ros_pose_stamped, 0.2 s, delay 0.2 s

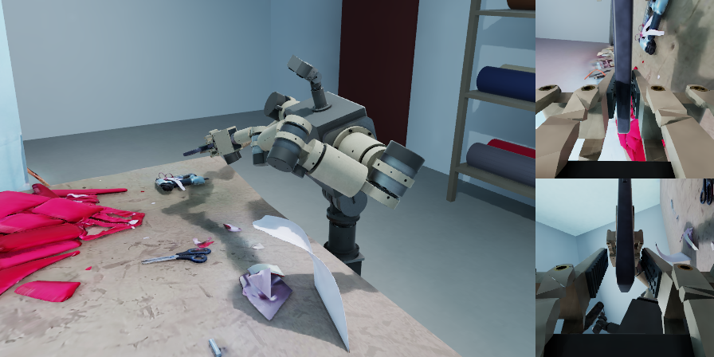R 433 -245 250, 31 92 23, -23 31 -92, 36. L 497 -175 256, 42 -83 -38, -22 31 -92, 13. Base. Head -8 58. Camera 878 1622 808, -31 -89 -34, -94 33 0
right_pose: {position: {x: 0.4333, y: -0.2453, z: 0.2496}, orientation: {x: -0.589, y: 0.194, z: -0.001, w: 0.784}}
right_gripper: {position: 0.0360}
left_pose: {position: {x: 0.4970, y: -0.1755, z: 0.2561}, orientation: {x: -0.217, y: 0.802, z: -0.545, w: 0.113}}
left_gripper: {position: 0.0126}
base: {forward: 0.0000, left: 0.0000, turn_left: 0.000}
head: {pan: -0.137, tilt: 1.011}

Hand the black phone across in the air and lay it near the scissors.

right_pose: {position: {x: 0.4324, y: -0.2480, z: 0.2496}, orientation: {x: -0.589, y: 0.194, z: -0.001, w: 0.784}}
right_gripper: {position: 0.0425}
left_pose: {position: {x: 0.4970, y: -0.1754, z: 0.2562}, orientation: {x: -0.217, y: 0.802, z: -0.545, w: 0.113}}
left_gripper: {position: 0.0000}
head: {pan: -0.136, tilt: 1.013}
